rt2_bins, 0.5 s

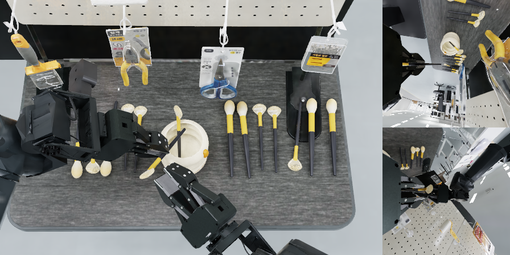R 404 41 281, 71 70 7, 37 -46 81, 26. L 466 65 261, 10 -74 -66, 19 -64 75, 7. Camera 132 -9 1143, 39 2 -92, 5 -100 0

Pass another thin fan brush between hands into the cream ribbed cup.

0 125 129 130 125 122 129 194 127 122 133 123 132 127 255
